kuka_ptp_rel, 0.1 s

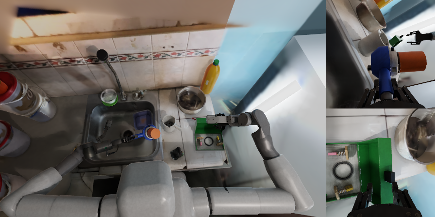R joints -66 85 73 -110 16 16 71, 384 -359 328, 35 29 -89, 94 -7 34, 38. L joints -102 82 133 -117 -121 18 -31, 347 110 294, 30 -92 -25, -37 -35 86, 24. Camera 42 -45 1238, 45 -2 -89, -8 -100 -2

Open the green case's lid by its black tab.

R: GRIP(39.5)
L: PTP_REL {A1 0.10, A2 0.04, A3 0.12, A4 0.02, A5 -1.00, A6 0.69, A7 0.31}
L: GRIP(0.0)
